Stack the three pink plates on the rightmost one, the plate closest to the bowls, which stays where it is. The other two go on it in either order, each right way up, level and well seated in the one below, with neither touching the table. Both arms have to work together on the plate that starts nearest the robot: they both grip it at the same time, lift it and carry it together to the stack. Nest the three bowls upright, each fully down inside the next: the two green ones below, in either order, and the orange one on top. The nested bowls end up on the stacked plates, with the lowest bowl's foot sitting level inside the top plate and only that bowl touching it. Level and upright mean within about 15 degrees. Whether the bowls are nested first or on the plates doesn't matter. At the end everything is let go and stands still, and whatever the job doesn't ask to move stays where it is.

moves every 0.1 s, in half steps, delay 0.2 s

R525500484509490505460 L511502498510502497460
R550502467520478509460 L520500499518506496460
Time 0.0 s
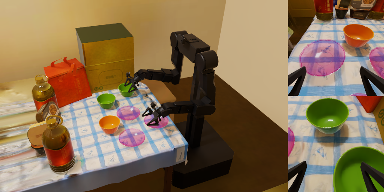C534 R467779691428564472465502593099e568772740 L504774584411535471468500595099e622772613

R569506455522470510460 L526498492518504496461
R573508458524470511481 L532498488517504495482
R549502477517480506500 L523496489510504497500
R548500473514478507500 L523496489508504496500
R556498467521474512500 L525498494514506497500
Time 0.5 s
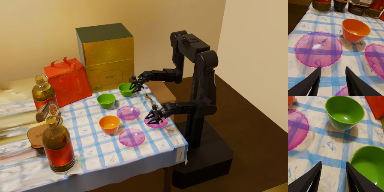C534 R479779682429563468449485585044e572772743 L508776584413544479471486595045e624771612

R551506476517480506500 L524496492510502497500
R554506473515480505500 L525498490510502497500
R556502467521476512500 L525496496516506497500
R553504472514478507500 L522498491508504496500
R555506471513478505500 L524496487508502496500
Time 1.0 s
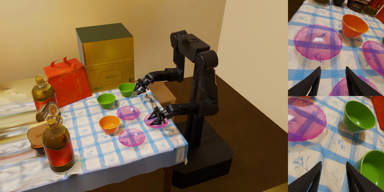C534 R489779674429562466437468571044e574771746 L513777584414549490474473593045e628770610

R558504470522476510500 L527498497517504495500
R552502474517480506500 L522496493510504497500
R557504472515478505500 L523498489508504496500
R560504469520474509500 L525498494515506495500
R552506474515480505500 L522500491510502497500
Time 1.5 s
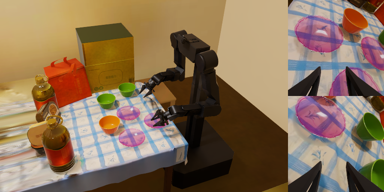C534 R499779667431562462430455555044e575771748 L517778583416553498475464590045e631769607

R554506475515480505500 L522500491510502497500
R560506469520476509500 L527504497517506495500
R553502472515478505500 L522504491510504495500
R552502474515480505500 L526506488508502495500
R558502470519476511500 L527508495517504493500
